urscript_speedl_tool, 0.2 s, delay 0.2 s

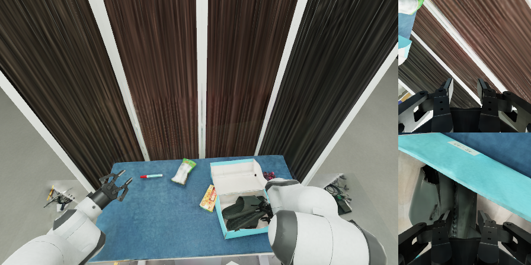R 303 1073 423, -41 88 24, 45 43 -79, 40. L -345 798 486, 58 2 81, -60 -67 44, 38. Camera 1154, -1 73 69, 100 2 0

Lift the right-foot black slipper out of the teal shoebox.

speedl(in_tool([0.000, 0.000, 0.000, 0.00, 0.00, 0.00]), a=5) # right
rq_move(112) # right
speedl(in_tool([0.000, 0.000, 0.000, 0.00, 0.00, 0.00]), a=5) # left
rq_move(142) # left
